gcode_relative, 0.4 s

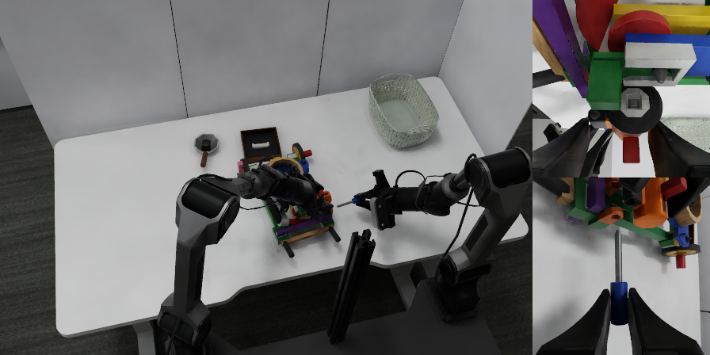R 263 -166 71, 54 57 -62, 70 11 70, 13. L 271 -67 94, 11 -71 -70, 99 16 -1, 48. Camera -433 230 1231, 57 -12 -81, -21 -98 0

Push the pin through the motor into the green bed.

T1 G91 G1 X0.0 Y0.0 Z0.0 A0.0 B0.0 C0.0 S0.0
T2 G91 G1 X-0.4 Y1.8 Z-2.9 A0.0 B0.0 C0.0 S4.2
